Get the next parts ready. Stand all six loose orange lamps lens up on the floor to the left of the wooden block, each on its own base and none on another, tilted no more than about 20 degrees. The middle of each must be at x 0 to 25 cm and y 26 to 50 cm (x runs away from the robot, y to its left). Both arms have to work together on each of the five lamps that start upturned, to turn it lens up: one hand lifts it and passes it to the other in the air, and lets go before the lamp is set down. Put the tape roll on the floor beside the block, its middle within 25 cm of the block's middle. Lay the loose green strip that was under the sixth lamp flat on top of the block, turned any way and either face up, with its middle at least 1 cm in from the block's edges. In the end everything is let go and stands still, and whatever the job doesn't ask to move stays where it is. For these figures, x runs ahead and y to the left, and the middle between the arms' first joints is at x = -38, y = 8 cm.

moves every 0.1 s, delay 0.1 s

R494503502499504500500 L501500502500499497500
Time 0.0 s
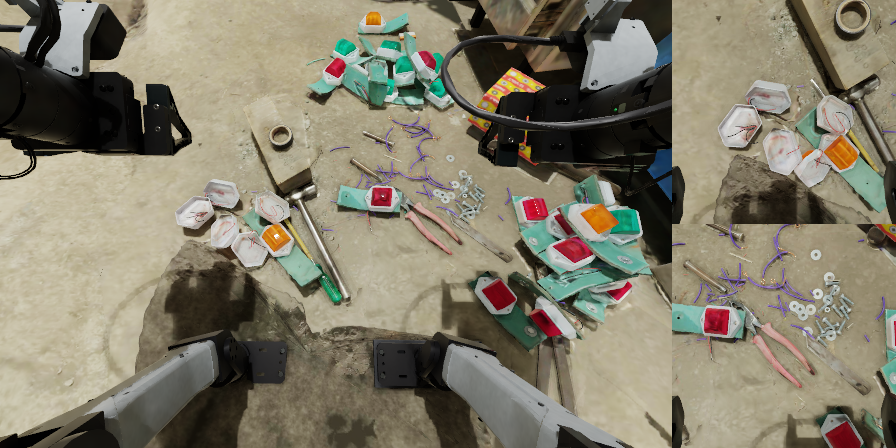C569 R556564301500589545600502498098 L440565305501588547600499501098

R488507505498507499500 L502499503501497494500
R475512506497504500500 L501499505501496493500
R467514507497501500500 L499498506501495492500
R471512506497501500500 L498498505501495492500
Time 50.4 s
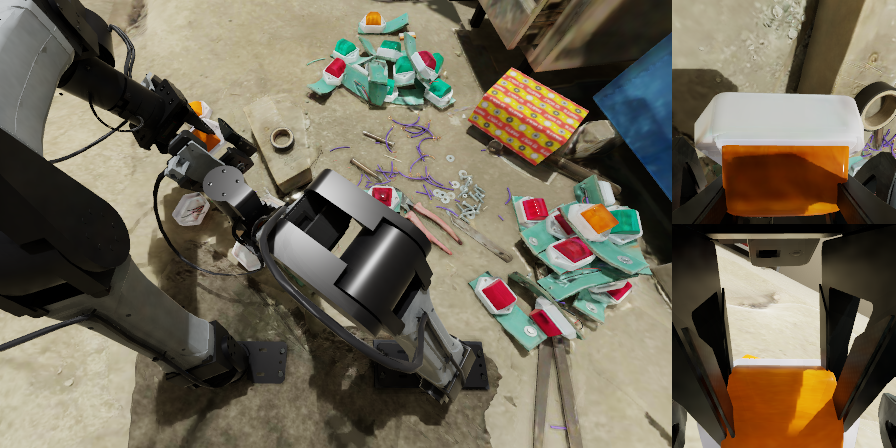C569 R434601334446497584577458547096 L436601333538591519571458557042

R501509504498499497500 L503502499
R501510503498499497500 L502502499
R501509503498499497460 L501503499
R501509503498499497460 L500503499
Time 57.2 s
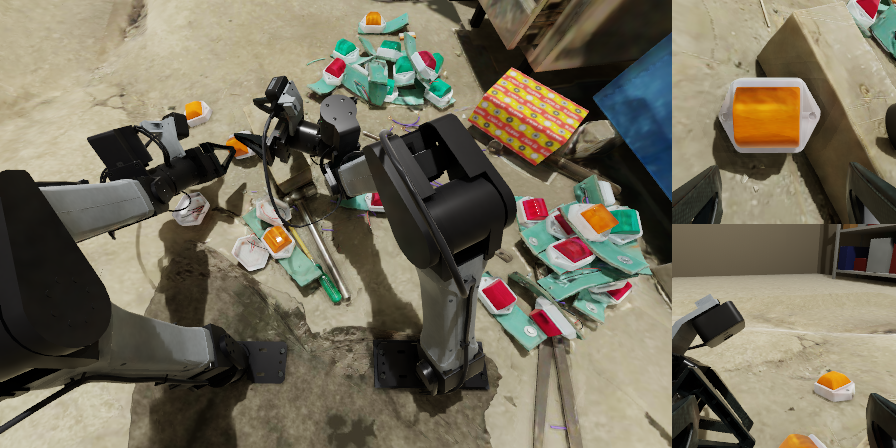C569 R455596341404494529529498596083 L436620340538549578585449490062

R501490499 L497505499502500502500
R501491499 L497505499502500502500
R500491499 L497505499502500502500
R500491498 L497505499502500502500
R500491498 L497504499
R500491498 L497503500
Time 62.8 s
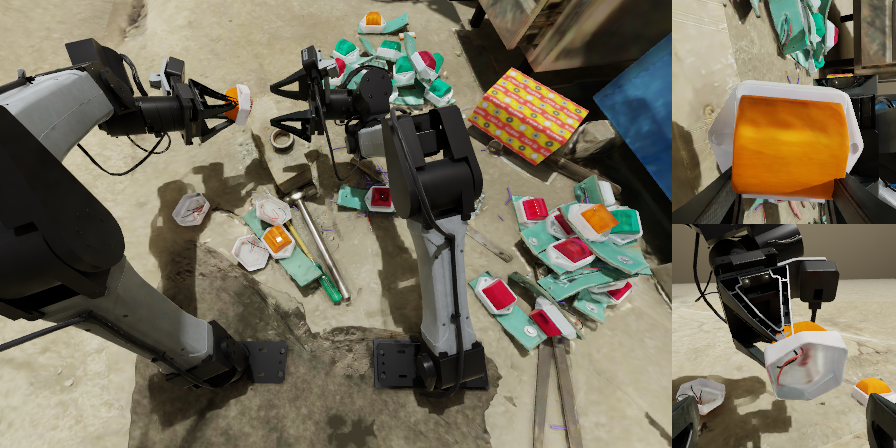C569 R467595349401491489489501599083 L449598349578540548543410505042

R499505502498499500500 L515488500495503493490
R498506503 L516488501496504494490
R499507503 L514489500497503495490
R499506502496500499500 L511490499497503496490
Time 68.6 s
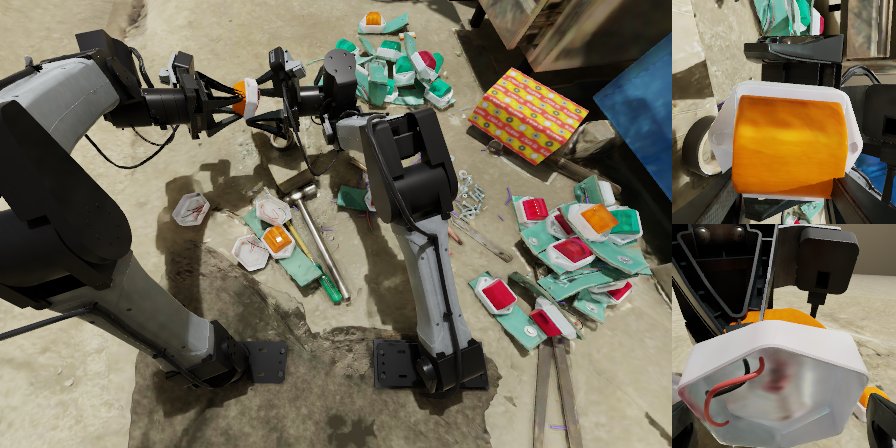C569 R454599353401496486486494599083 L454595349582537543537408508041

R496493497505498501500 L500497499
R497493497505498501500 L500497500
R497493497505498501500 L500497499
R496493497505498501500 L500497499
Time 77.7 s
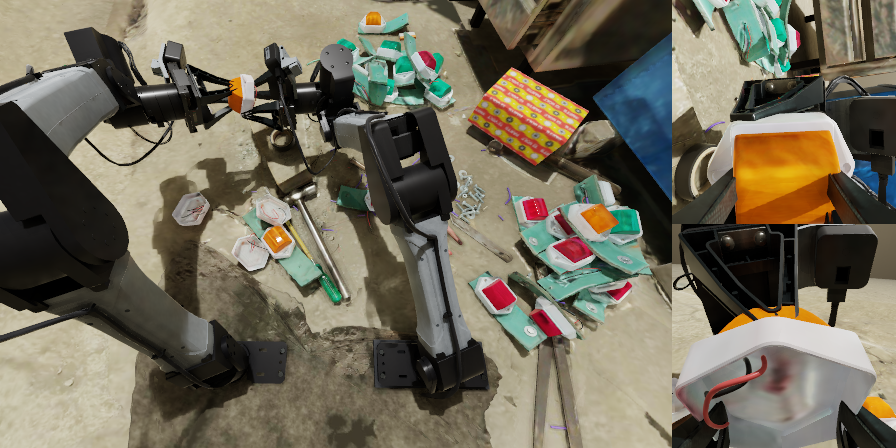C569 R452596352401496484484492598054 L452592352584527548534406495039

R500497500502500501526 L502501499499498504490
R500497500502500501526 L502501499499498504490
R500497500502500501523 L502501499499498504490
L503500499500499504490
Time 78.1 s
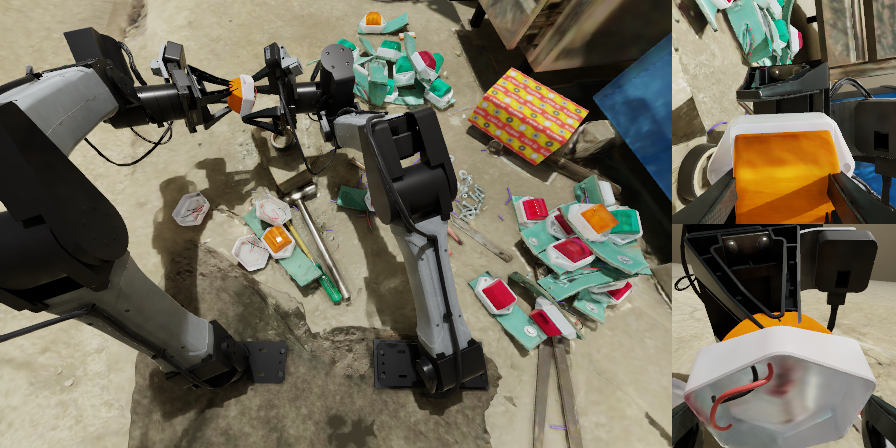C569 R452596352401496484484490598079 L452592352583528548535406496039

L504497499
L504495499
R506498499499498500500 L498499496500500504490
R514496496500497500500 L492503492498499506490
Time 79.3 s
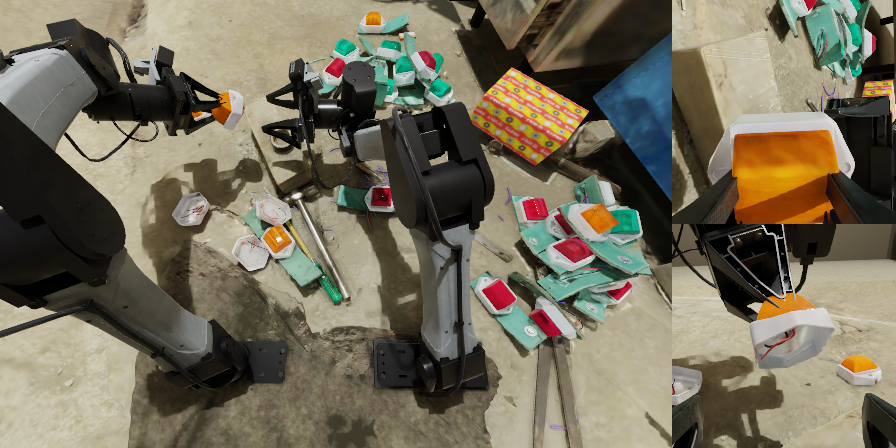C569 R462601348400500501501502600079 L441600352567556549561421507038

R496521466490512488500 L467523505494495520490
R497524465490511487495 L468522505494496520490
R499526464489511486495 L467522506494496520490
R500526461489510485500 L467522506494496520490
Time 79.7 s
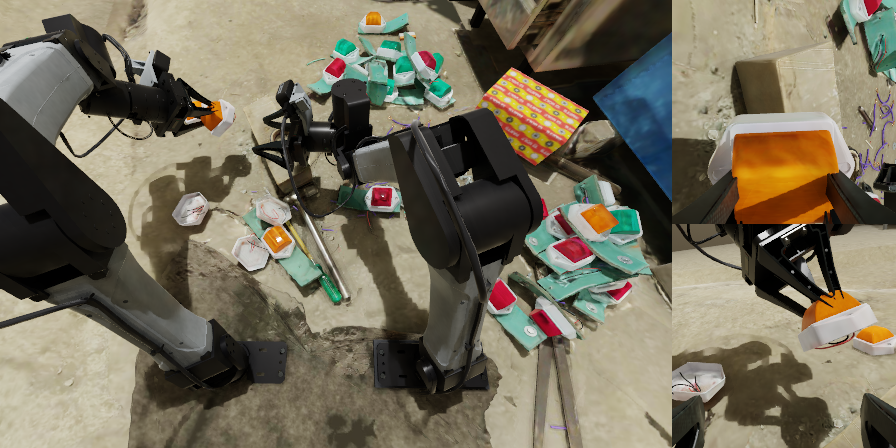C569 R460603338401510510511509599078 L434605353554569549573433514038

R499523459490510485500 L467521505494496520490
R500523459491510485500 L466521505494496520490
R502526458491510484500 L466520506494496520490
R503527458491510483500 L466520506493496520490
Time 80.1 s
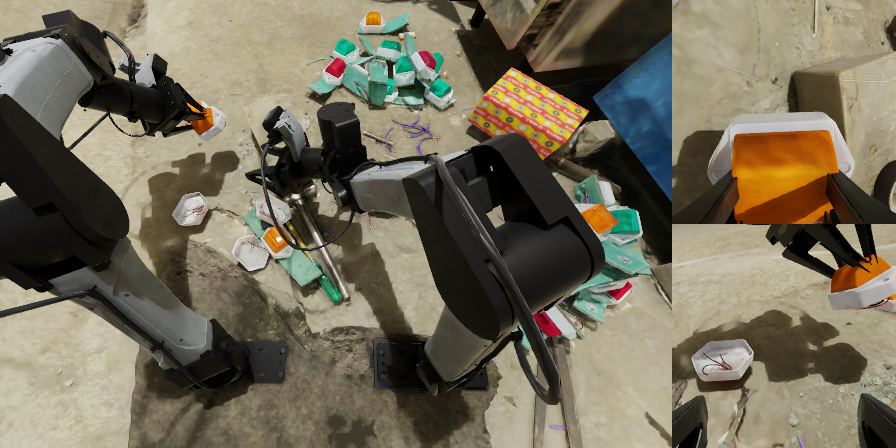C569 R459607323405526519524517596075 L425611354537581546584450520038

R505527457491511483500 L466520506493496520490
R506527458491511483500 L468519506493496520490
R508529458490511482500 L468519505493496520490
R510530459489512481500 L468519505493496520490
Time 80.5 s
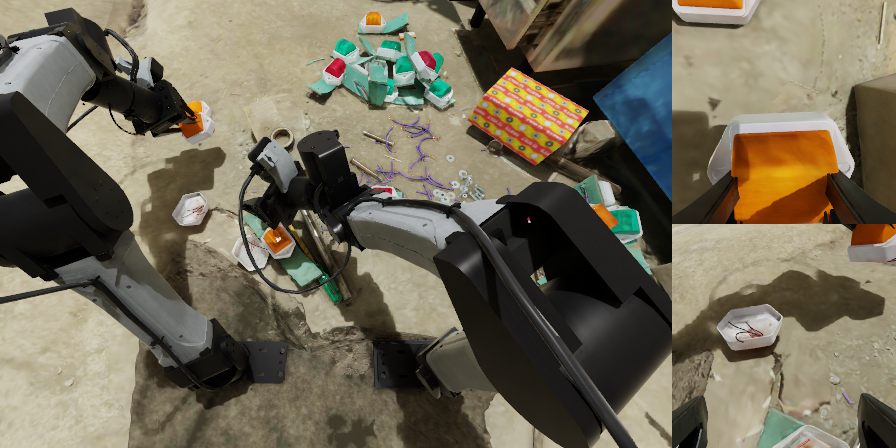C569 R458610308412540525534518592075 L416615356521588542590466526038

R512531461489512481500 L470518506494496519490
R515533460489513480500 L472518507494497519490
R518534463490514480500 L474516508495497518490
R519533466490513481500 L475514510496498517490
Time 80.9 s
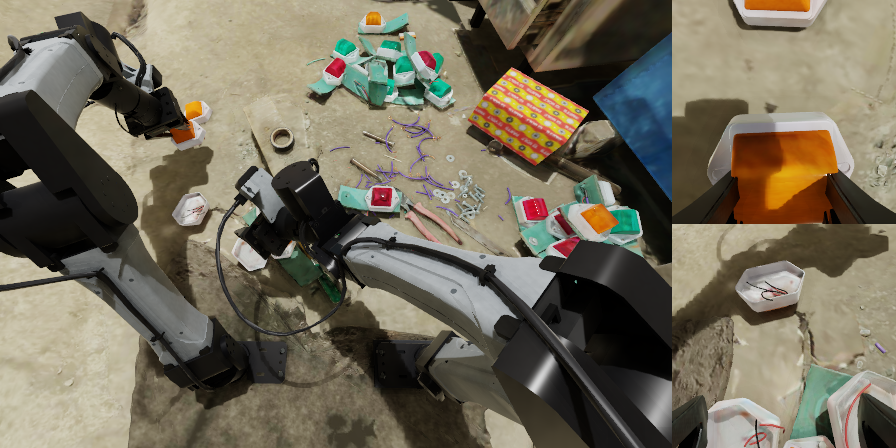C569 R458614295421554529545517588075 L409620355505593536593483531038

R518528479492510485500 L480509509498498513490
R518526484493510487500 L484508510499499510490
R517525485494509487500 L488507510500499508490
R515523481495507488500 L490508512500500507490
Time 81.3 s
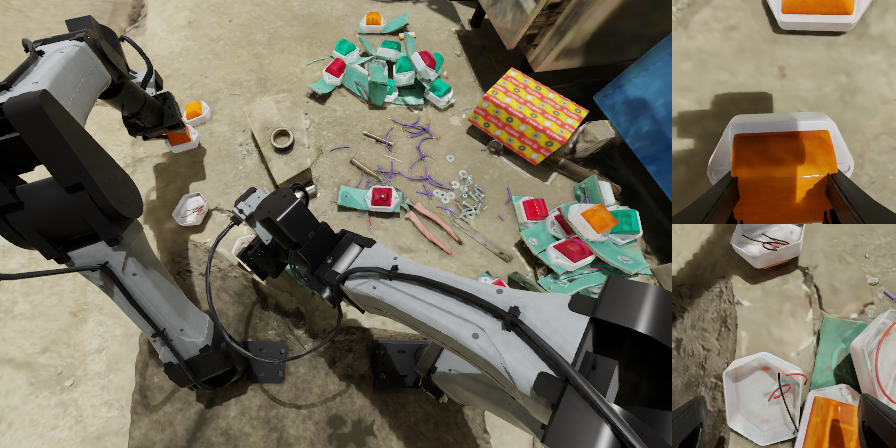C569 R460618288431565533554516582075 L405623356496595532594493533038

R514520482495506489500 L492508511500500506490
R515519486495506490500 L493508511500500506490
R514518489496505492500 L493506510501500505490
R510515490497503494500 L494507509501500505490
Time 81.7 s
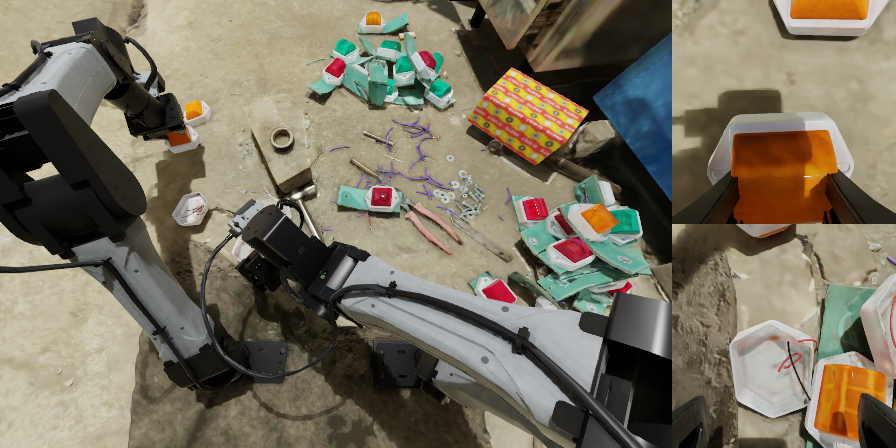C569 R462620284438571534560513579075 L404625357493595531594496533038

R506512489497500495500 L494509508500500504490
R504510488498499496500 L495512507500501503490
R503509488498498497500 L496513507499501503490
R503508491498499497500 L496510507500501503490
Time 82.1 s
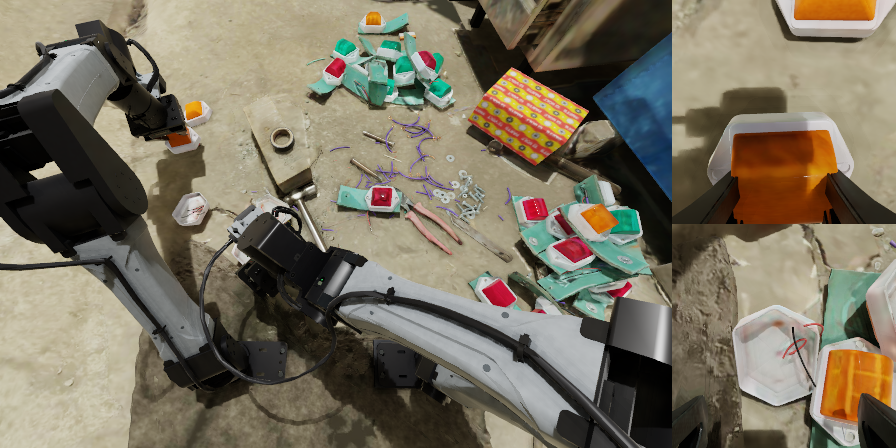C569 R462621282440572534560513579075 L404627357492595530594497533038

R504508494498500498500 L496507507500500503490
R505509495498500497500 L496505507501500503490
R505509496498500497500 L496504507501500503490
R504509496498499498500 L497504507501500503490
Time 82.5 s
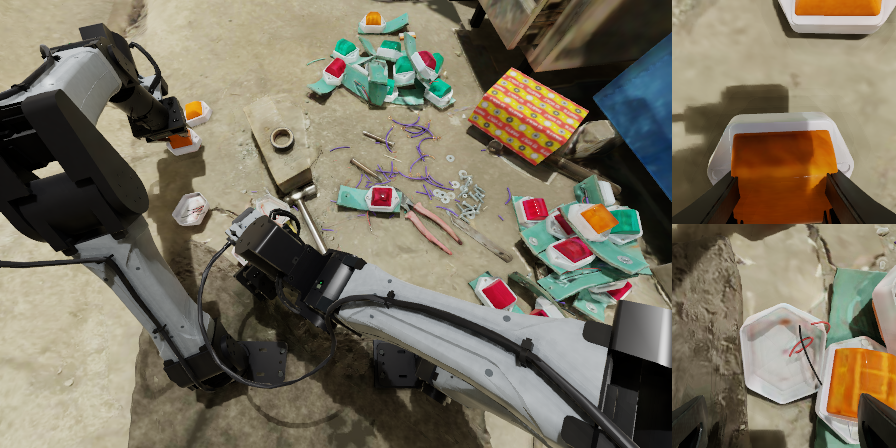C569 R462621281440573534560513579075 L404628357492595530594497533038

R504508496 L497504507500500503490
R504508496 L496504506500500503490
R504508496 L496505506
R504508496 L496505505
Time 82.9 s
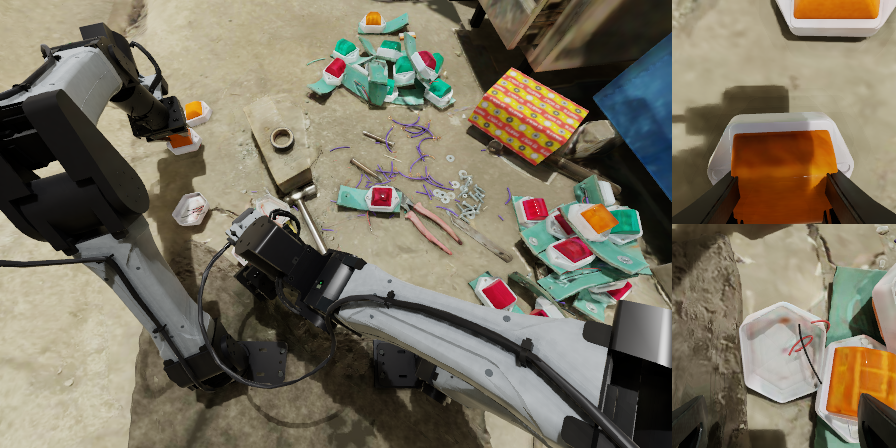C569 R462621281441573534560512579075 L404628358492595530594498533038

R504508496 L496505505
R504508496 L496505505
R504508496 L496505505
R503507496 L497504505
R501504497 L498501505
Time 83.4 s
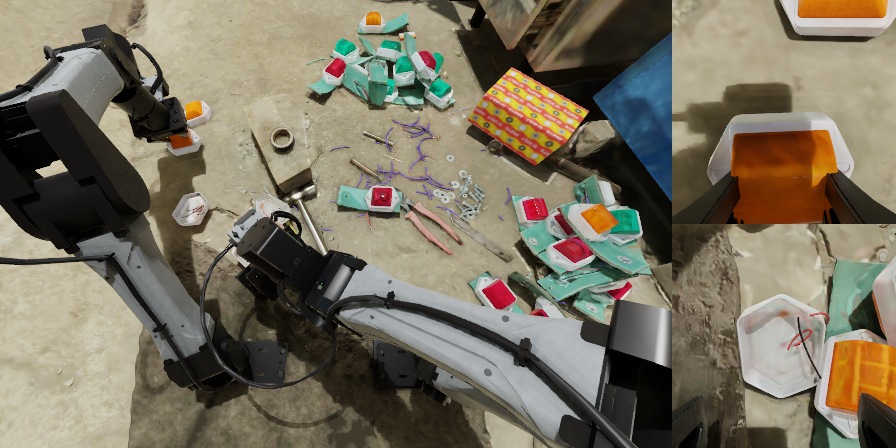C569 R463622280441574534561512579075 L403629358491595529594499533038

R500502499 L499498504
L499497503
L499498503
L499498502
R500501499 L499498502
R500501499 L499498502
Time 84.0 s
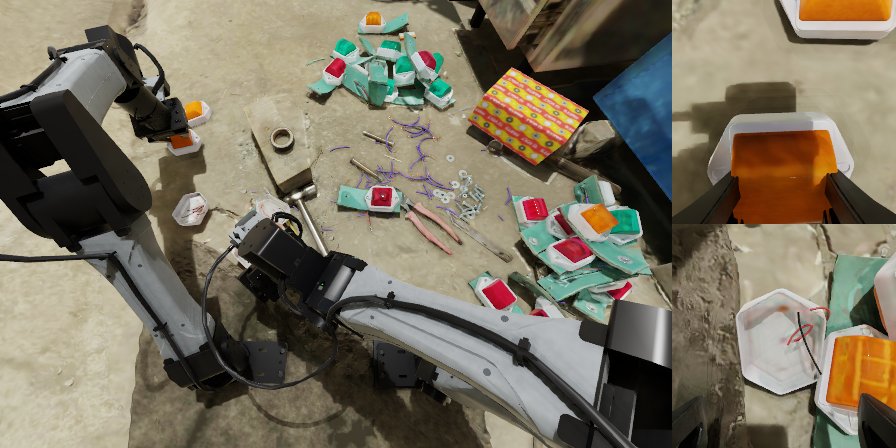C569 R463622280441574533560513579075 L403629358490595529594500533038

L499498502
L499498502
L499498502
L500498502
L500498502
R507502500498499497500 L498500505503500501490
R514504501497499495500 L497501508504500502490
R516502505496500494500 L498508506503500501490
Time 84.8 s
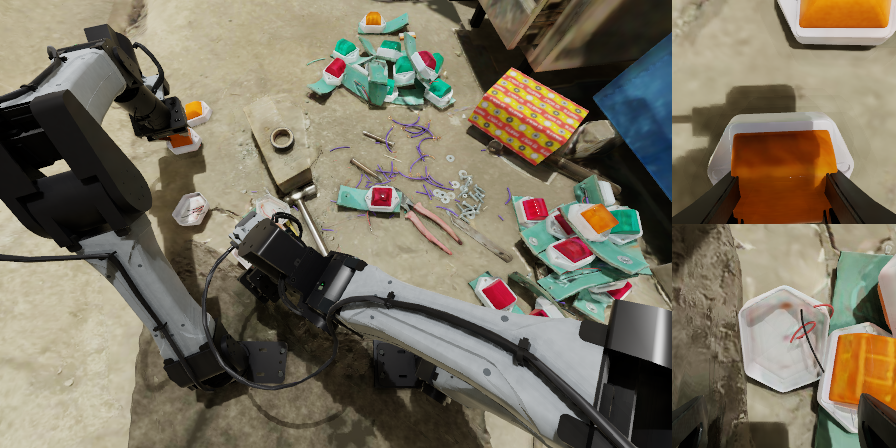C569 R464623279442575532560513579075 L402629359490595531594500533037

R516498510497501495500 L500515501
R513496512497502495500 L502521495498500499490
R509493514497502496500 L504523492496500498490
R507493515497502497500 L503518493497500498490
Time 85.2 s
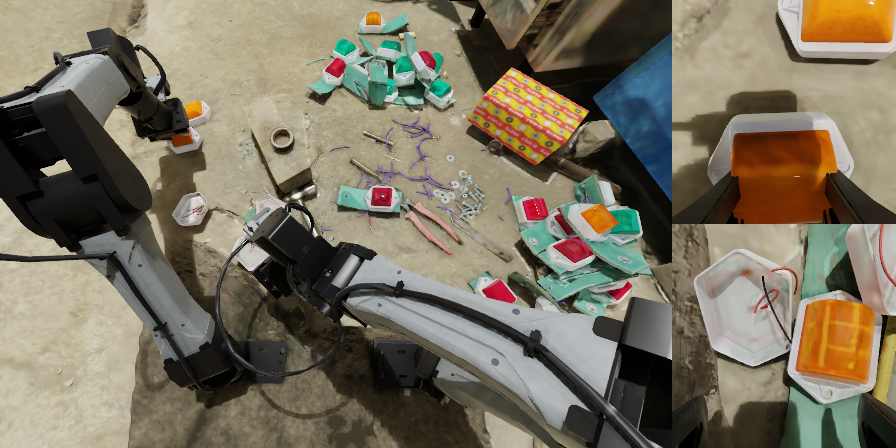C569 R469625282448580529563513577075 L402631361489594533594500533037

R508496515496503496500 L503514494
R508500513495503494500 L502510495498500499527
R507502512495503493500 L503510495498500499527
R505502510495503492500 L505507488495500498525
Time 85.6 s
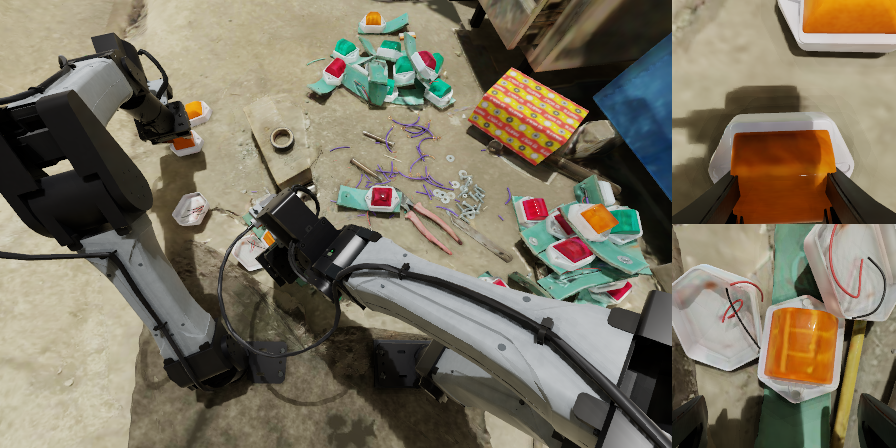C569 R472624286452583529567514573075 L402633360489594532594500533050

R504502508495503492500 L508503482493500497500
R501501506495504492500 L511491485495503496500
R500501505496505491500 L514478490499506495500
R496500502497505491500 L508466484503507493500
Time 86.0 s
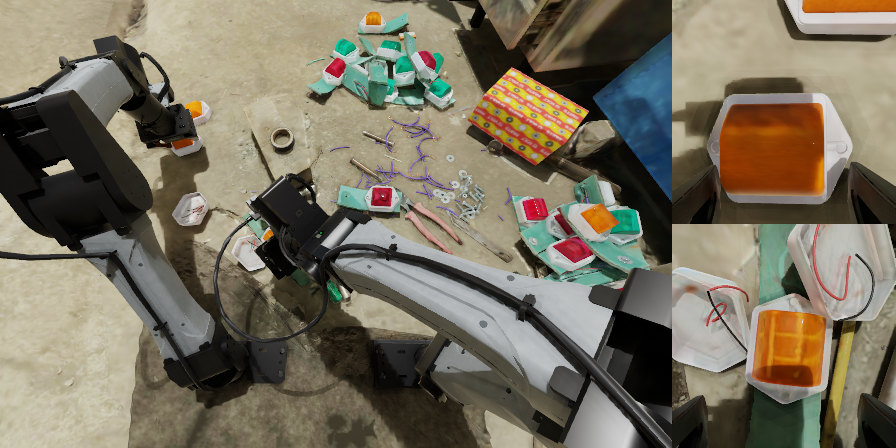C569 R472624288457587525569513571075 L403634358490595528595500532063

R494499500498505490500 L501455478507507492500
R495499498499503492500 L499457481507505493500
R495499498499503493500 L491462472506503493500
R495500498499503494500 L490471466505503492500
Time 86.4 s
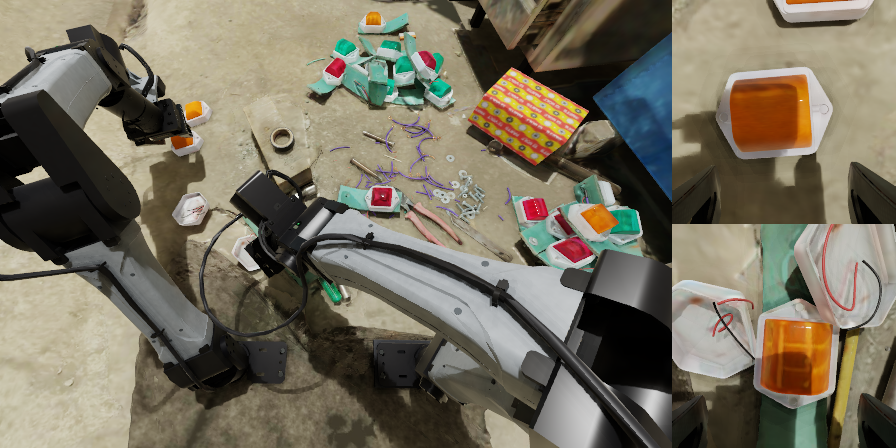C569 R470623288463590524571510569075 L403625355497594533596494527063

R491499498500503494500 L492477459504504490500
R488499497500502494500 L491474455505503490500
R488498497501502494500 L492471456507503490500
R488499497501503495500 L494471456507503489500
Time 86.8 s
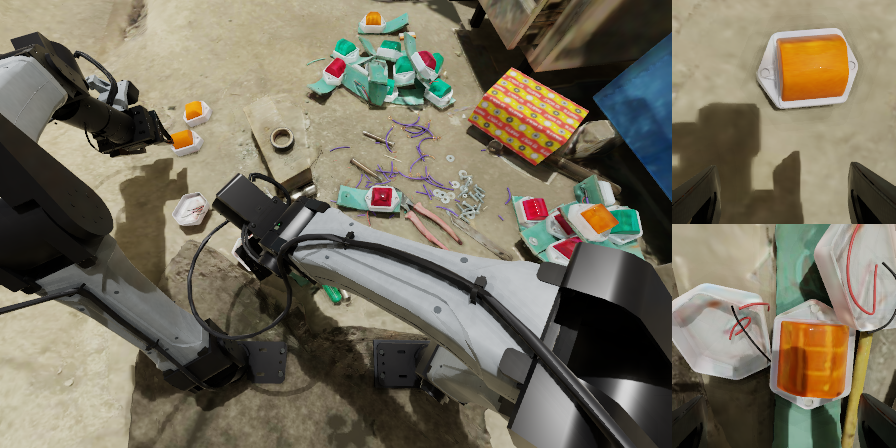C569 R466623287467591523572508569075 L397620344504593536596486526063

R492499499501503495500 L500477467506503491500
R491500499501503496500 L502480467507502490500
R488500500502502496500 L504481463507502489500
R484500498502502497500 L503479458508502488500
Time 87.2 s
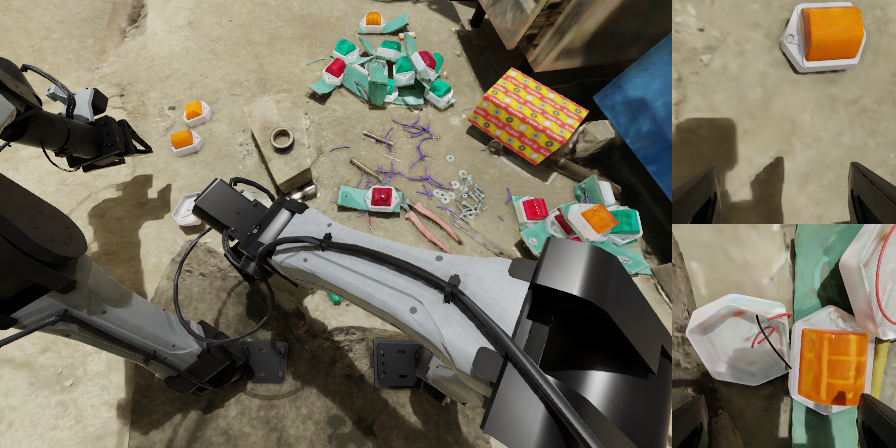C569 R463622285469592523572507569075 L393615333510591541594478525063

R479502497502500497500 L497476454509499488500
R476503497502499498500 L499476454509498488500
R479503499 L505480463508499489500
R484505503503500500500 L511481469507500488500
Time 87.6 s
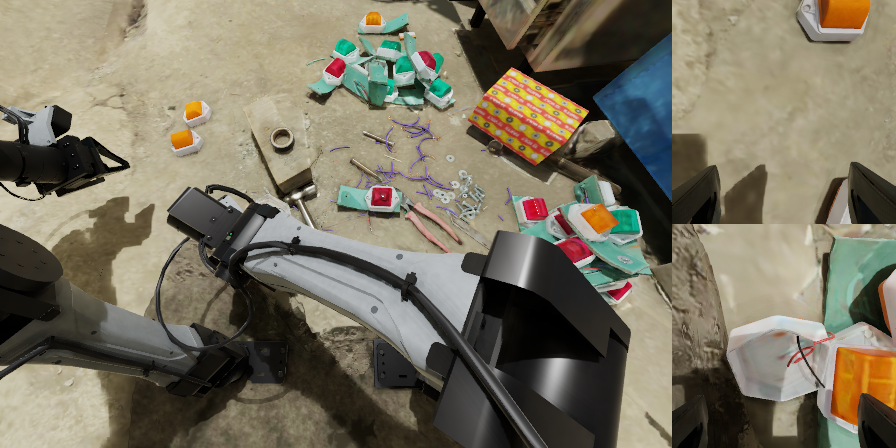C569 R456623283469592523570506571075 L387611320515587547591469528063

R488506507503501501500 L515482472507500488500
R490512510503502500500 L518482476507500487500
R492518510502502499500 L520481478506499487500
R493521510502502498500 L524481485506500487500
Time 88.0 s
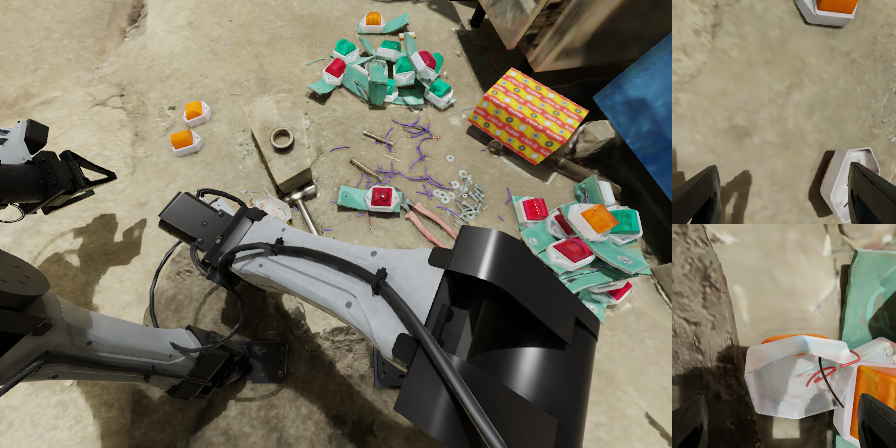C569 R453626283469592523570506572075 L387608313521583551587460528063

R493519510502502499500 L527481489505500486500
R495518509502502499500 L529482492505500486500
R497519508 L529482494505500486500
R500520504500501497500 L529481496504500487500
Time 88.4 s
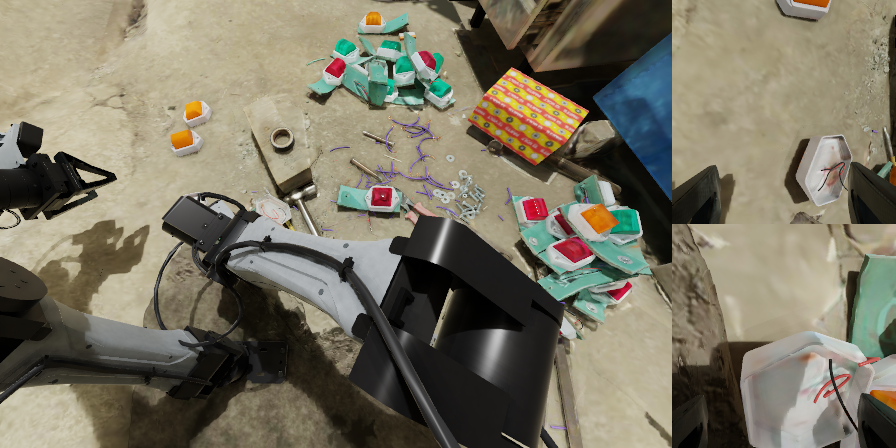C569 R451630285469592525570504571075 L391606311529580553583452527063

R503521501499501496500 L529481498504501487500
R504520498497500495500 L530481500504501487500
R505519497497500495500 L530481501504501487500
R505517496496500495460 L530480503503501487500
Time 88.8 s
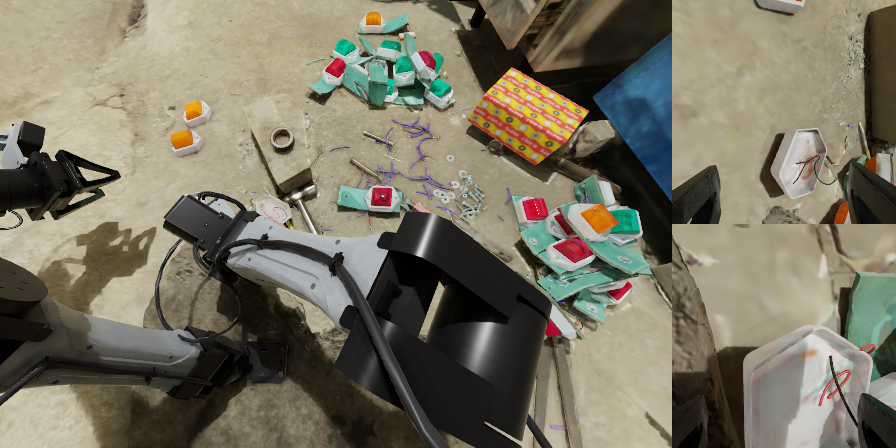C569 R450631288469591528571503570075 L395604311535577553580445526063

R505515494496500496460 L530480504503501488500
R502515491495499497460 L528480504503500488500
R503517488494498496462 L525480504503500489500
R508517485492498494468 L522481503503500491500
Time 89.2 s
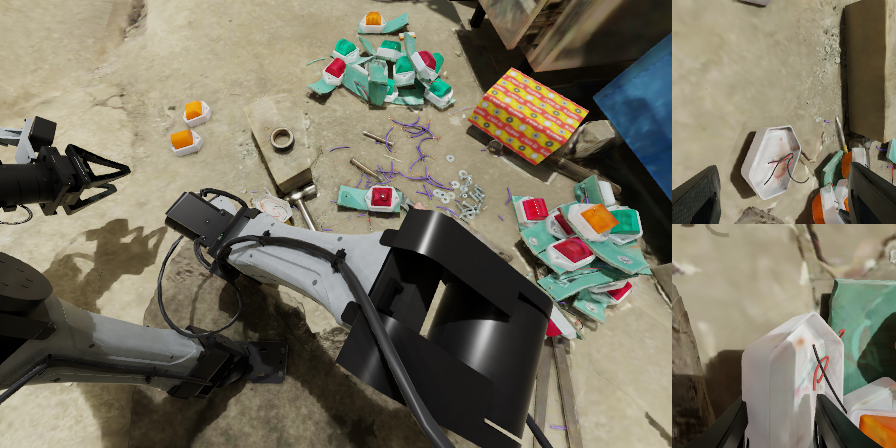C569 R451630290470590531572501569029 L401603313542574553576440523063

R515519482491498490475 L520481503503500492500
R515519483491498490478 L517483501503500493500
R512514485492498491478 L514483500502499494500
R509511486492498493478 L512484499502499494500
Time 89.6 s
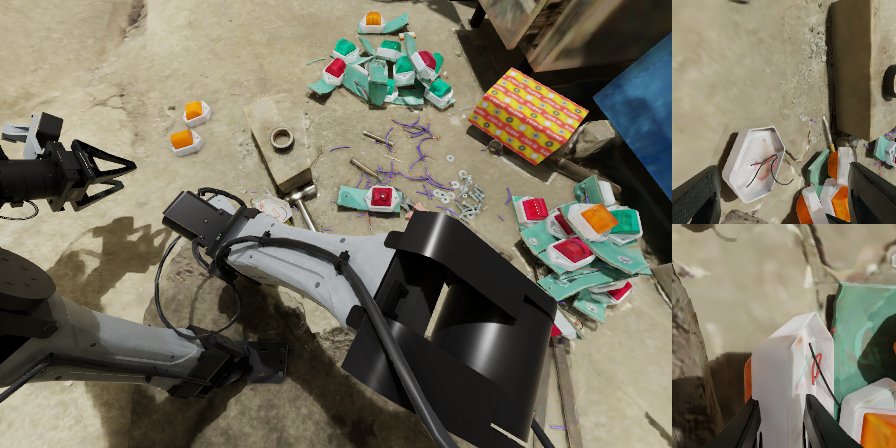C569 R451629289469590530572501569022 L404602314545572552574437522063

R508508487493499494490 L512484499502499495500
R506506489494499495490 L512485499502499495500
R505504490495499496490 L512486499502499495500
R503501491495499496490 L511486499502499495500
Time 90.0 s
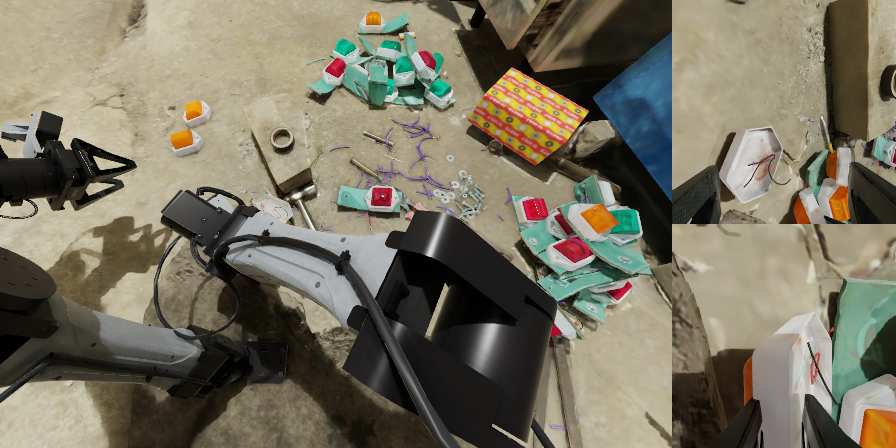C569 R451629289470591529572502570022 L404601314545572552574437522063

R503500492496499497490 L511486498502499495500
R502499493496499497490 L511486498502499495500
R502499495497500498490 L511486498502499495500
R501499495498500498490 L511486499502499495500
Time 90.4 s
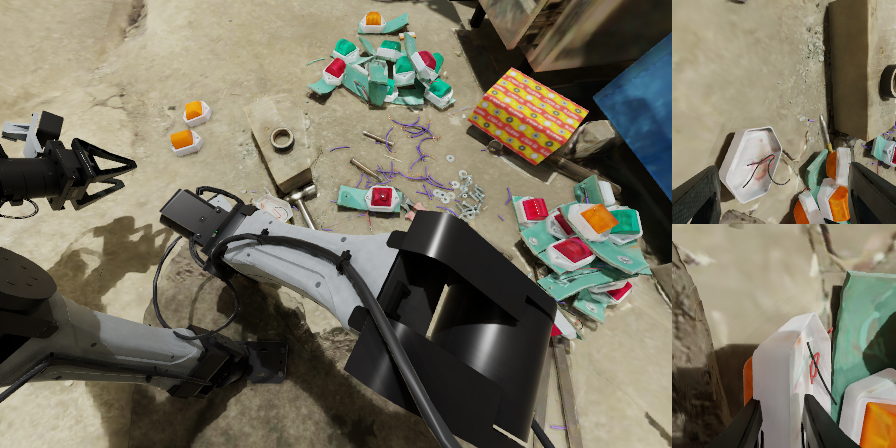C569 R451629288471592527571502570021 L404601314545572552574437522063

R501500496 L511486499502499495500
R501500496 L509487499502499496500
R501500496 L508487499502499497500
R501500496 L507488499503499497500
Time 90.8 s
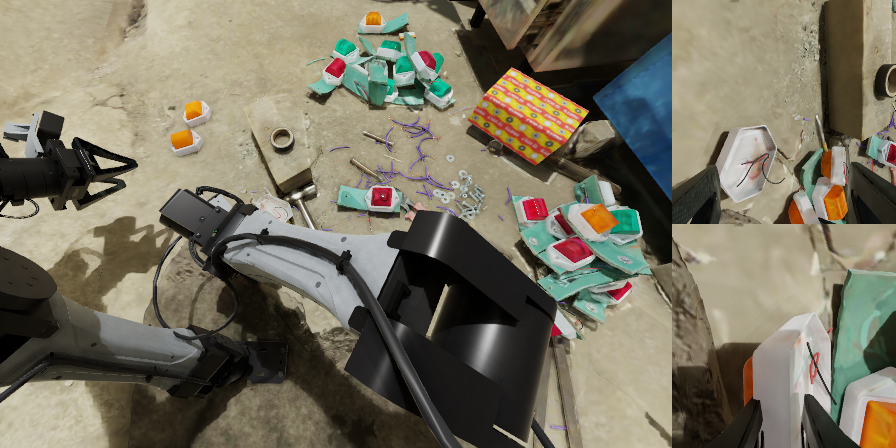C569 R451628288471592527571502570021 L405601314547571552573435523063

R501500496 L507488499503499497500
R501500496 L507488499502499497500
R501500497 L507488498502499498500
L507489498502499498500
L507489498502499498500
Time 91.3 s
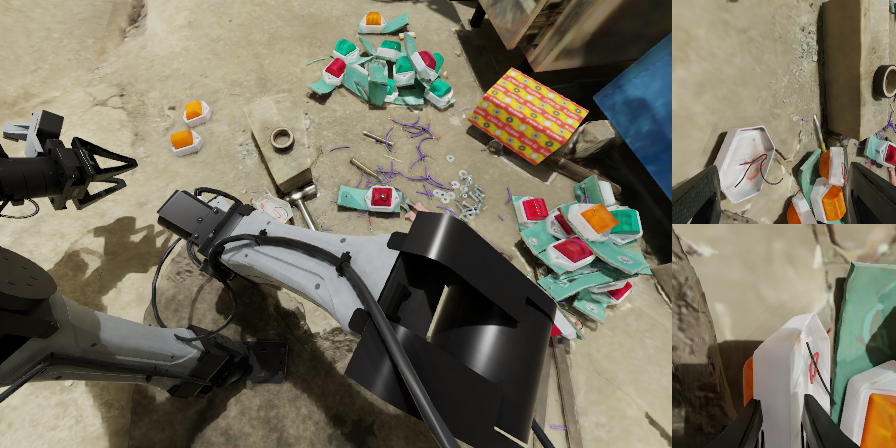C569 R452628287472593525571502570021 L405601314547571553573435522063

L507490498502499498500
L506490498502499497500
L506491498502499497500
L506491498502499497500
L506491498502499497500
L506491498501499497500
L506491498501499497500
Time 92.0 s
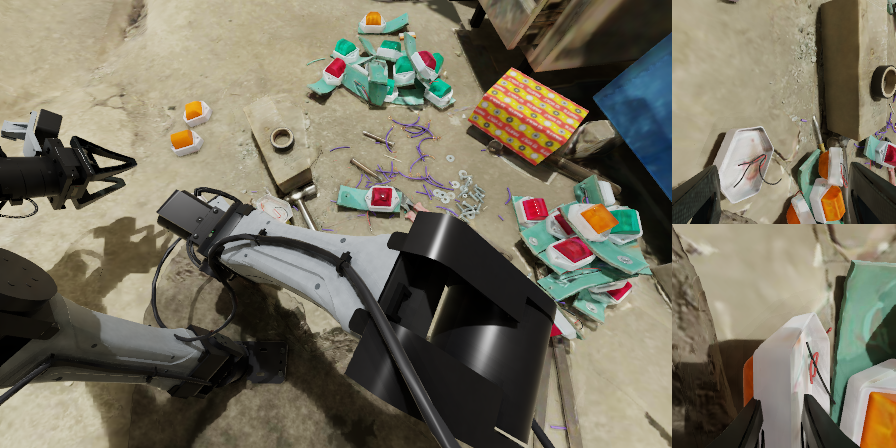C569 R452628287472593525571502570021 L405600314547571553573435522063

L506492498
L505492498
L505492498
L505492499
L504493499
L504493499
L504493499
R490488504501497506490 L508491501501499496500
R481477509503494513490 L512490503501499494500
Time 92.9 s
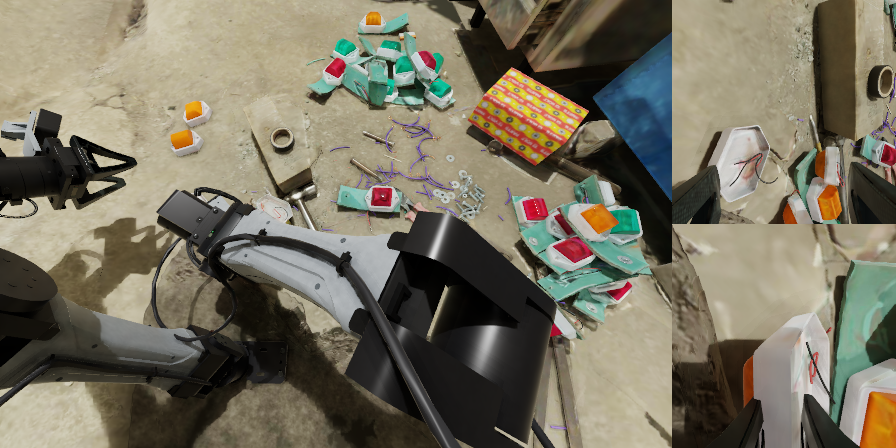C569 R452628287472593525571502570021 L406600314548570553572434522063

R480475509503494513490 L512491503501499495500
R479465516505493518490 L515491506501500494500
R481456524507494521490 L517490507500500494500
R483449532509494526490 L521490510500501492500
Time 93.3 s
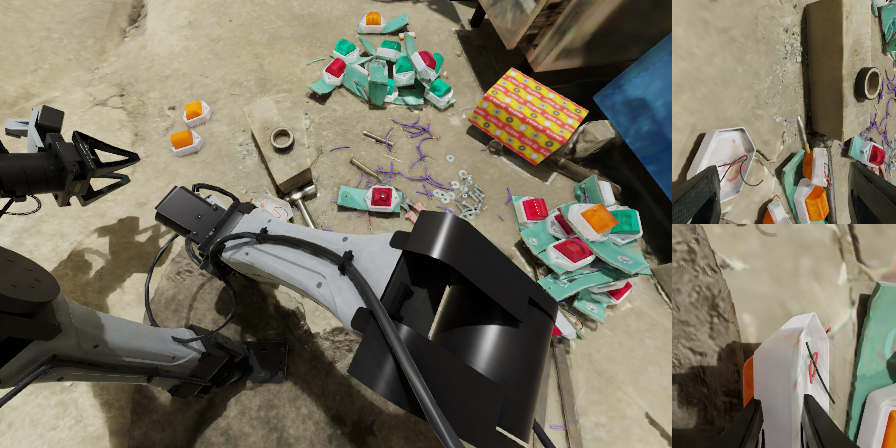C569 R448626287464591522567509574021 L409598315550568554569431522063

R485448535510494527490 L522490511500501492500
R490454535510494527490 L523489512500501491500
R493460536510494527490 L524489513500501491500
R496462538511494527490 L525489514500502491500
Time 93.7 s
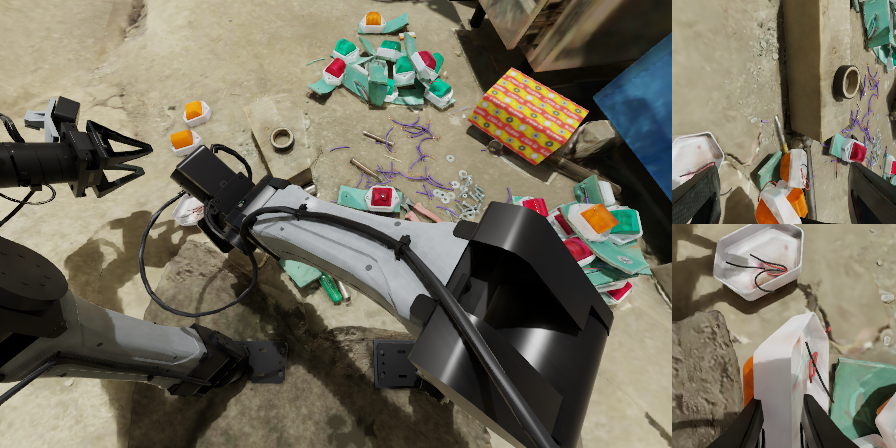C569 R446615297444579526563519575020 L415596319556565552565427521063

R497460539512495528490 L525490514500502491500
R499458539513494529490 L525490514499502490500
R500456538514494530490 L525492514499502490500
R503456537514494530490 L525493514498502489500
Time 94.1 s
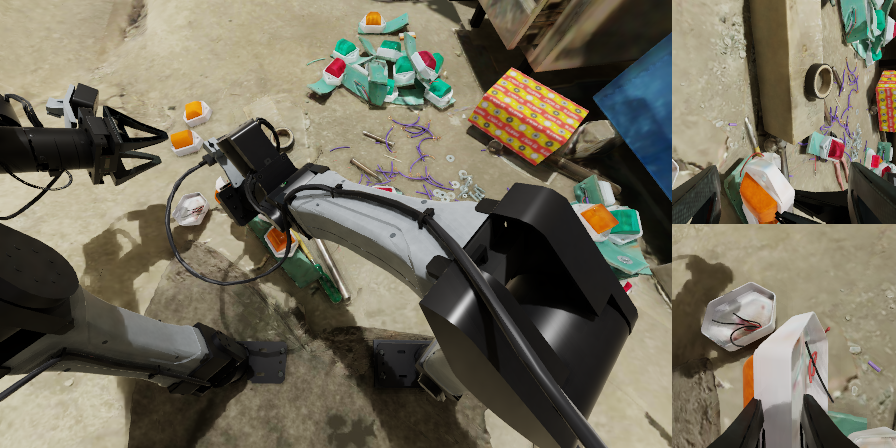C569 R448611309429564529558529577020 L423593323562561550561423518063

R504457536515494530490 L525495514498502489500
R505462533514493528490 L524496515498502489500
R507468531513493527490 L523498515497502489500
R509473529512493525490 L522499516497502490500
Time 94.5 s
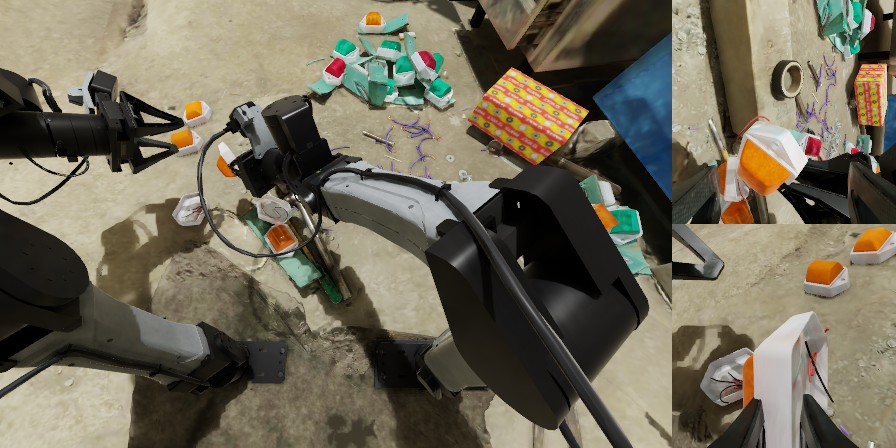C569 R451602321415541533548534581020 L432590327568556547555418516063

R510475526512494523490 L520499516498502491500
R507476516511495517490 L514501513498501493500
R507476513512496515490 L511502512499501494500
R507477511512497514490 L510503512499501494500
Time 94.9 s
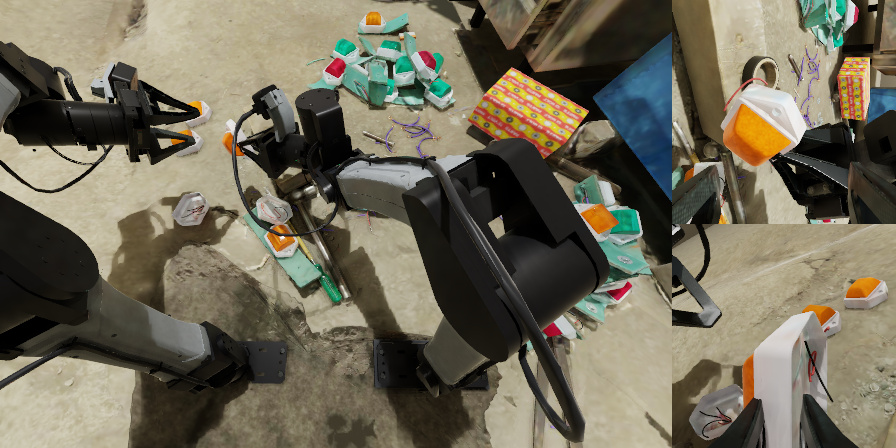C569 R454600330409525533541537583020 L438589330573552544551416516063

R508482513511498513490 L510503512499501495500
R508487510508499509490 L507504510499501496500
R508490509506500507490 L506504508499501497500
R506490508506501505490 L505505508499501497500
